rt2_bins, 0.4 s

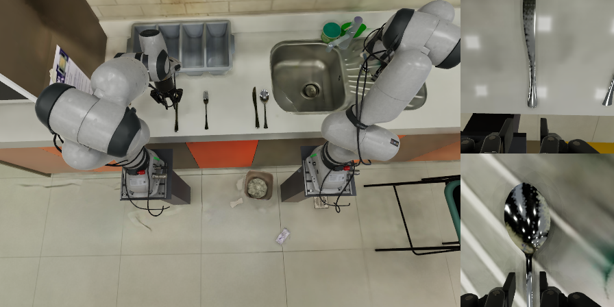R 438 -726 2, 0 0 -100, 74 -67 0, 29. L 236 282 131, -33 -1 -94, 2 -100 0, 32. Camera -291 13 1241, 26 1 -96, -2 -100 -1

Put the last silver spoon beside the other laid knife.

0 128 128 125 128 128 128 174 128 128 128 128 128 128 163
